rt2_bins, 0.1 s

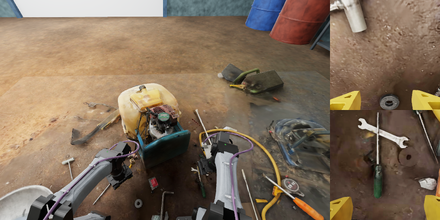R 199 -280 393, 14 1 -99, 9 -100 0, 58. L 182 140 336, -1 -3 -100, 59 -80 2, 42. Camera -84 -48 1106, 70 -4 -72, -5 -100 1

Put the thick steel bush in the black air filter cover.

0 128 128 128 128 128 128 95 123 122 128 128 128 113 123
